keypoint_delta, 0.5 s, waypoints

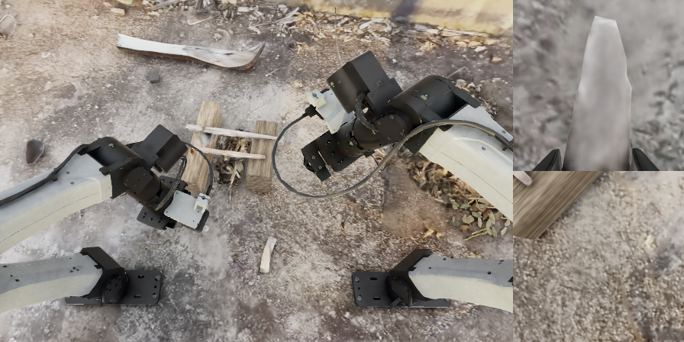R 135 512 310, -23 92 32, 81 0 59, 97. L -170 637 220, 23 97 -5, -34 3 -94, 34. Camera 711, -1 89 46, 100 1 0

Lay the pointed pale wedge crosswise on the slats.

R500500500496500497504500503 L546415567521502548427504524
